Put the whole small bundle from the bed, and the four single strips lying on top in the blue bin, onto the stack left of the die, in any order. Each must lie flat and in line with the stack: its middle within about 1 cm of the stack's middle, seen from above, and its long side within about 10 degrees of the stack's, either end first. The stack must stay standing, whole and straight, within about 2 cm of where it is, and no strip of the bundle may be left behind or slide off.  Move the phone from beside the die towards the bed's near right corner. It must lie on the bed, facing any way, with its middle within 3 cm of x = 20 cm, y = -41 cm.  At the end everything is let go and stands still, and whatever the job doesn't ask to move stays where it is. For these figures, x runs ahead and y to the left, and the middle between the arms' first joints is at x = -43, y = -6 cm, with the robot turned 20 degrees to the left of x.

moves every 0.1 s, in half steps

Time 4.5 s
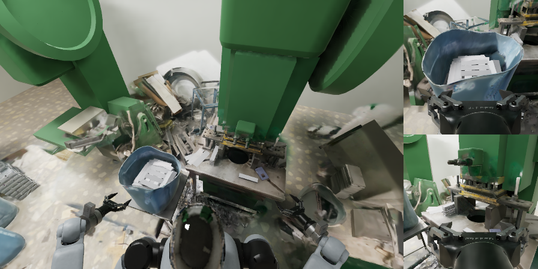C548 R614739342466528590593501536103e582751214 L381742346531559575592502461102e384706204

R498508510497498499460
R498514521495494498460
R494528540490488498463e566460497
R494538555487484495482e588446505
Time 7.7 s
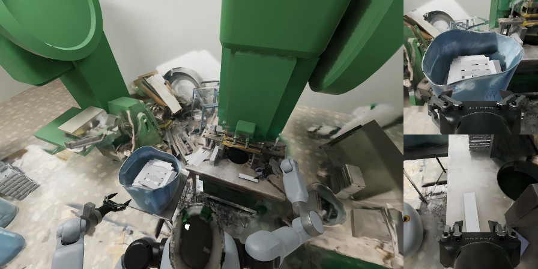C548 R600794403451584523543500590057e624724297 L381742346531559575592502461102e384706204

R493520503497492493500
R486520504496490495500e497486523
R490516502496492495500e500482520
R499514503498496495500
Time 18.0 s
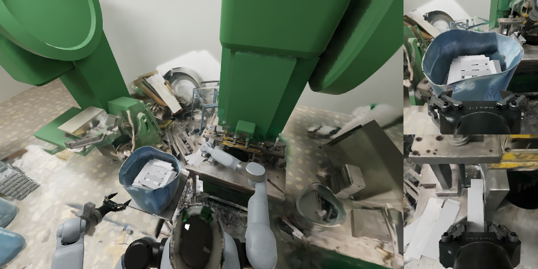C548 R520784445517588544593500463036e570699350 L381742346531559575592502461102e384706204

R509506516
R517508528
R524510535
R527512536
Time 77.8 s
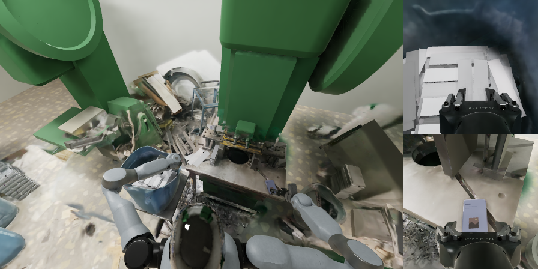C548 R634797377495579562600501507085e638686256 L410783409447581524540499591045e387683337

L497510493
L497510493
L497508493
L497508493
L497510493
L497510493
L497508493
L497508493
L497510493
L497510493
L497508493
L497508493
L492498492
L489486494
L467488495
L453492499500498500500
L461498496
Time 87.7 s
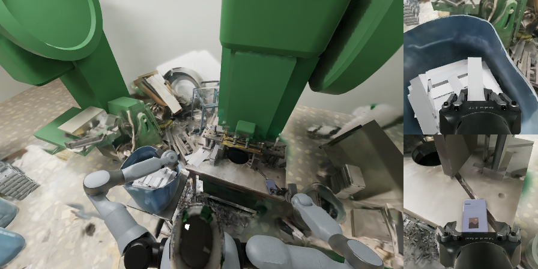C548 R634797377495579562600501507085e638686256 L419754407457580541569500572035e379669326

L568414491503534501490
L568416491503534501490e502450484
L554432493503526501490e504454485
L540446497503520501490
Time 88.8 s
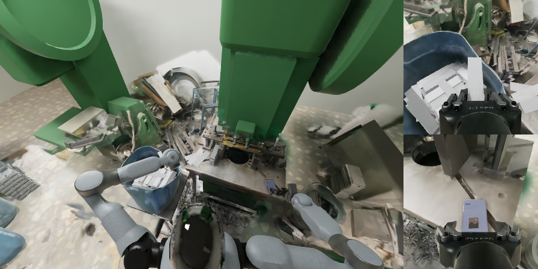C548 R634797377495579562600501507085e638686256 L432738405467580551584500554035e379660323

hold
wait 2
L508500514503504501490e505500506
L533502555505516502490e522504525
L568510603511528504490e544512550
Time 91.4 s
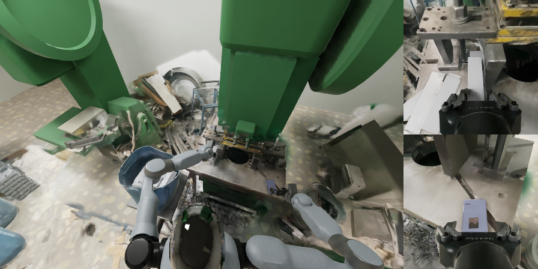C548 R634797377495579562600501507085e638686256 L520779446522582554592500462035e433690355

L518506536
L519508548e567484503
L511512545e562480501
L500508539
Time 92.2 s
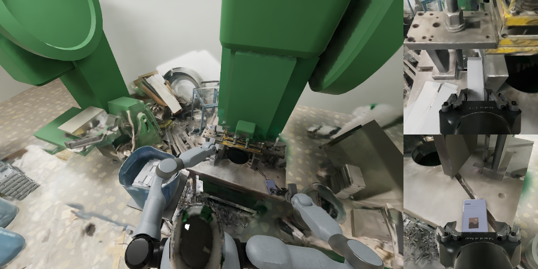C548 R634797377495579562600501507085e638686256 L525783455522582553593499462035e447690355

L496502502500500500514e504488500
L497498503501500502510
L496498502500500500507
hold
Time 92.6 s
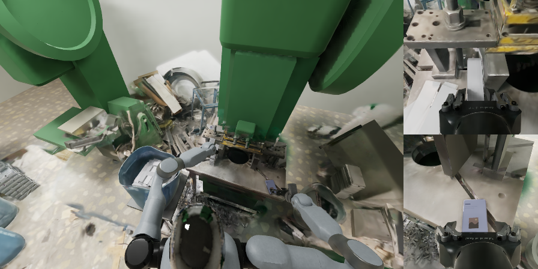C548 R634797377495579562600501507085e638686256 L525783455522582553593500462044e447689355

hold
hold
L498488496
L498476495
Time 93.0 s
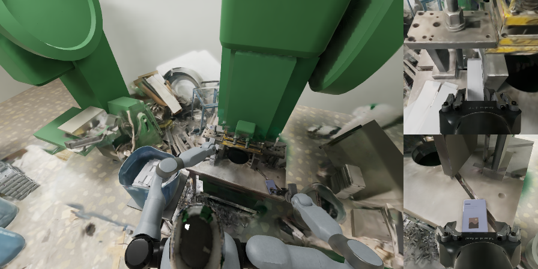C548 R634797377495579562600501507085e638686256 L524782455522582553593499462044e446687355

L485446481
L476422467
L487444475e463446497
L506482484e495474498
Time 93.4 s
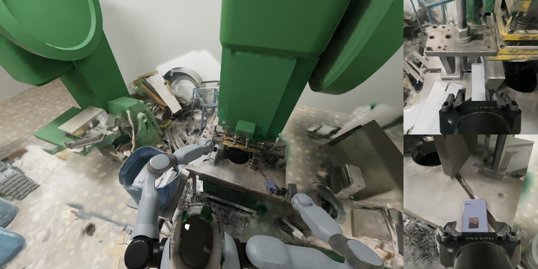C548 R634797377495579562600501507085e638686256 L521770451522581554593499463044e438679355

L503508492
L501506497
L501504497
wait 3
L490496502503498501500e496496500
L458478514505490502500e475484498
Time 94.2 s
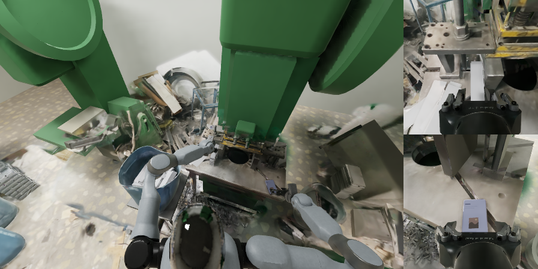C548 R634797377495579562600501507085e638686256 L520770451521581554593500463044e437677354

L413452526511480504500e447466493
L368426533517470503500e418450484
L339416517519464503500e398440473
L318412494516458502500e386436461
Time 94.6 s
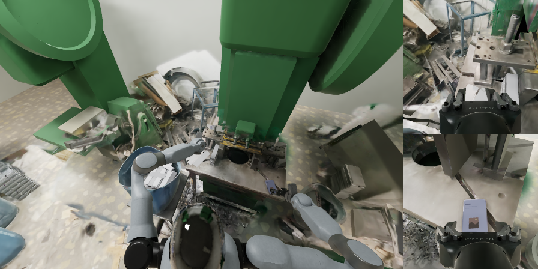C548 R634797377495579562600501507085e638686256 L491756456505574567599505487044e421668350

L303410465513454501500e380436446
L300416434513450499500e376442433
L307432402507448497500e380452422
L328452373500450496500e389464418
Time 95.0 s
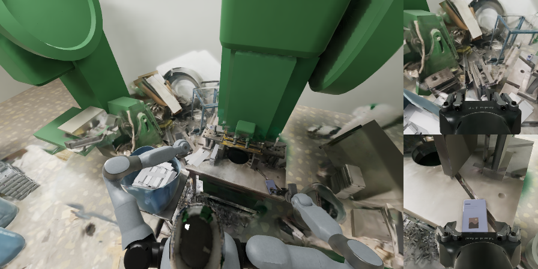C548 R634797377495579562600501507085e638686256 L448740442479570569596503527044e397658337

L350466361498452495500e399476416
L379480357497458493500e414486420
L411492369495466494500e429494429
L441498393493476494500e450498446
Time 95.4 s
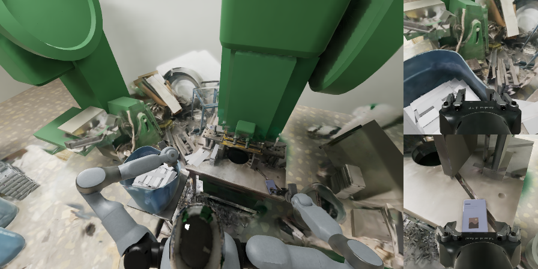C548 R634797377495579562600501507085e638686256 L424736416463573558584500554044e381655323

L471500434496488495500e469500465
L489498474e486500484
L498500495
hold
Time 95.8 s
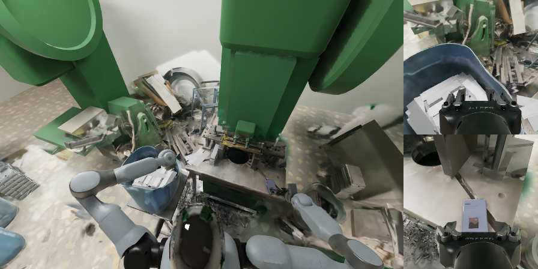C548 R634797377495579562600501507085e638686256 L422736410462574556583500556044e378656320

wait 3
L492514501499492498500e503508507
L477562503496472491500e511532530
L463622497492450486500e520564555
L454664481489434485500e527590565
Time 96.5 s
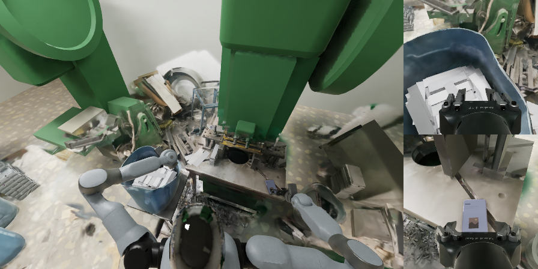C548 R634797377495579562600501507085e638686256 L417753409455578543566497575044e380663326

L455678463487430486500e527602560
L462660454487438490500e522594545
L476606465491458495500e516564526
L492544486497482499500e507528510
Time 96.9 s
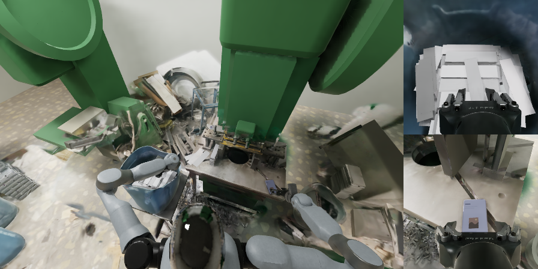C548 R634797377495579562600501507085e638686256 L410780400448583519534500594044e384679334

L501506502
L504498505
hold
hold
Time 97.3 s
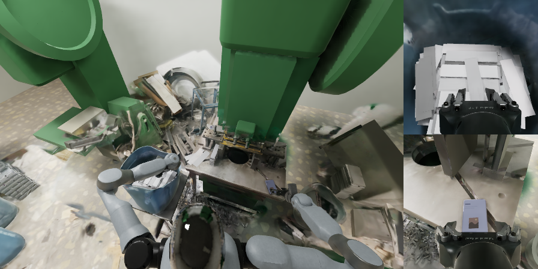C548 R634797377495579562600501507085e638686256 L410780401448583519533500594044e385679334

hold
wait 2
L495512502
L489524505
L487524506
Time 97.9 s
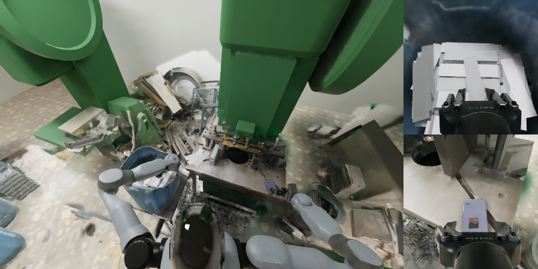C548 R634797377495579562600501507085e638686256 L409783401448583519533499594044e385681334

L486516504
L490510502
L492508501e491514495
L494504501500502500482e493512494
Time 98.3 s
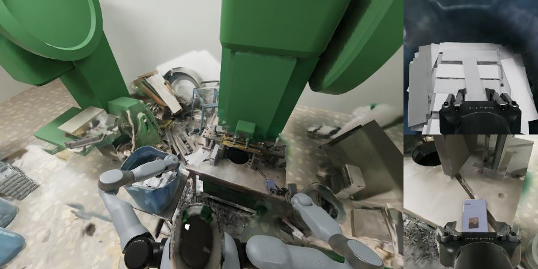C548 R634797377495579562600501507085e638686256 L408785402448583519534499594042e384683334

L497502497499500498482
L499500498499500498487
L500500500500500500490
L500500500500500500490
L499500498500500500490
L500488500
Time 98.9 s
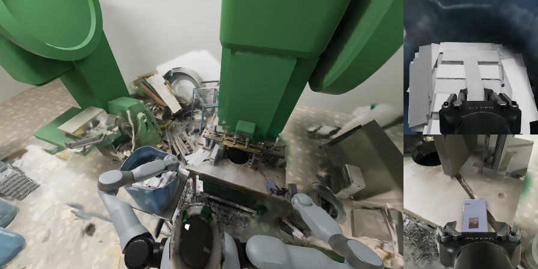C548 R634797377495579562600501507085e638686256 L408785402448584519534500594037e384683334

L500478500
L503462501501508502490
L507452501501516502490
L512428503502526504490
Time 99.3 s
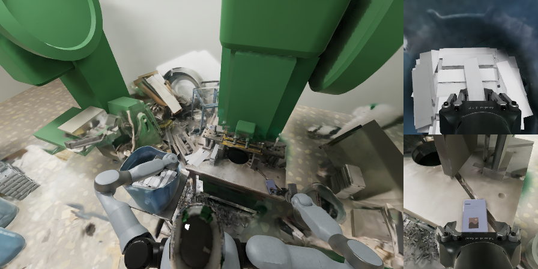C548 R634797377495579562600501507085e638686256 L409776402449583523541500591037e382679331

L514408502503532507490
L529402502504536505490
L539408500502538504490
L553414501502538504490
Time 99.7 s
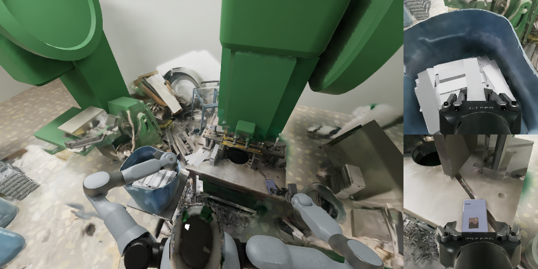C548 R634797377495579562600501507085e638686256 L414758403454581537562500578037e378671326

L567416503503536503490e502448486
L571418503503536501490e505446487
L570418506503538501490
L554436502503530501490
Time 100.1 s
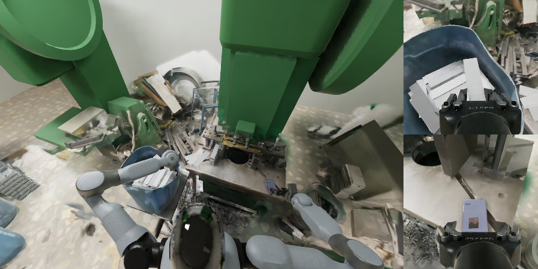C548 R634797377495579562600501507085e638686256 L427742404464580548580500560037e378663323

L543450503503522501490
L522476501500512500490
L510490502e503486497
Le504488498
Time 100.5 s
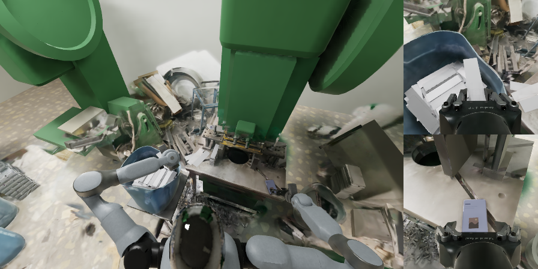C548 R634797377495579562600501507085e638686256 L432738404468580551584500554037e378660322

hold
hold
hold
L506500508503502501490e504498505
L519500533504508500490e513498514
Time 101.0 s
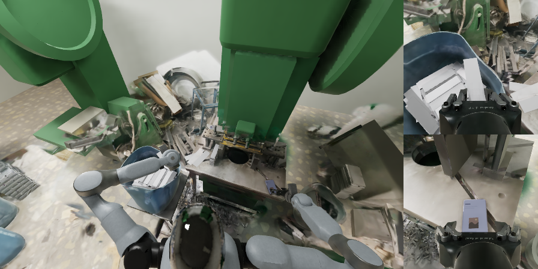C548 R634797377495579562600501507085e638686256 L433737406469579553585499552037e380659323

L537504564507516501490e526500528
L553512595508524503490e540502541
L574520612509532505490e551504552
L591526621509538505490e563510557
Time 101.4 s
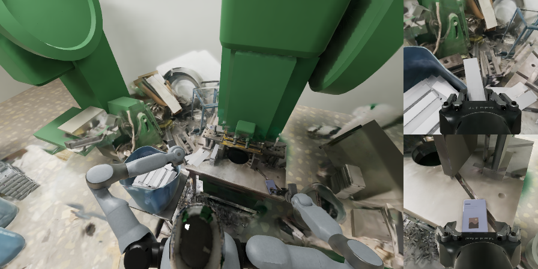C548 R634797377495579562600501507085e638686256 L447739425480575563594498533037e388660332

L608538620506542504490e571516560
L622550612504546505490e580522563
L633562596501548506490e588528559
L640572573496548506490e591536556
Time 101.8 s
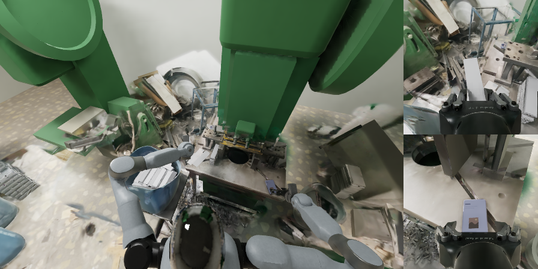C548 R634797377495579562600501507085e638686256 L476750446501573568600501497037e405664344

L639580552494548505490e592540549
L632586531489546505490e590542541
L619588511486540504490e587544533
L604582497486534504490e581542525
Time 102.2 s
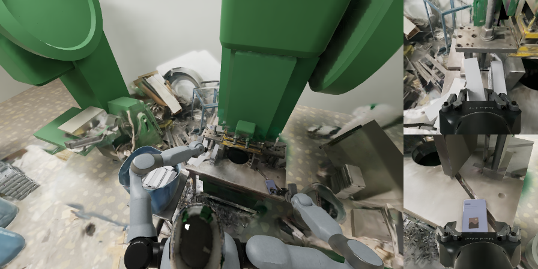C548 R634797377495579562600501507085e638686256 L505767449521578558593501464037e423672352

L586574486486530504490e572538518
L569560482486524504490e558534513
L546544486491516504490e543526509
L525526493495508502490e526516504
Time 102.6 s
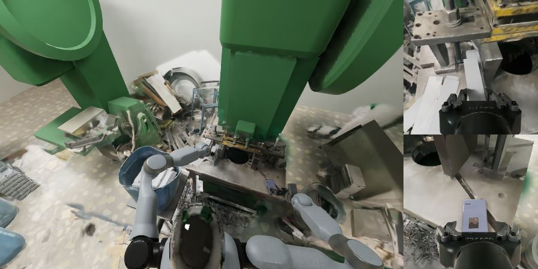C548 R634797377495579562600501507085e638686256 L519778445528583548586500449037e434678354

L508510499e510506502
L496504502
hold
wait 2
L505504511
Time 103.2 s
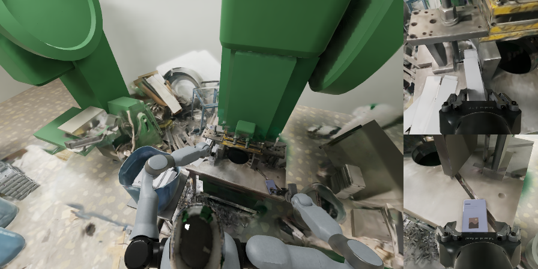C548 R634797377495579562600501507085e638686256 L519779445528584547586500449037e436680355

L510506522
L519506538
L520508550
L513510544e558514498
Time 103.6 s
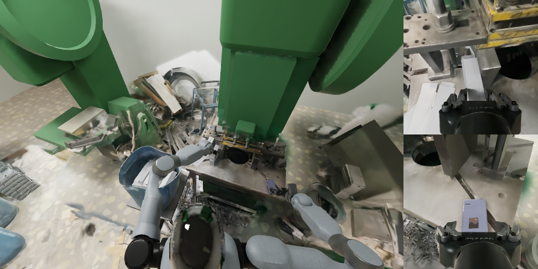C548 R634797377495579562600501507085e638686256 L524780451529584546585499448037e444683355

L503512536e545510498
L498510525
L499506513
L502504504
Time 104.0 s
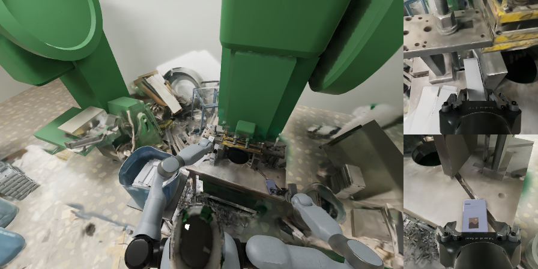C548 R634797377495579562600501507085e638686256 L524782455528584547586500449037e449686355

L503500501
L501500502499498498514
L500500500500500500508
L500500500500500500505
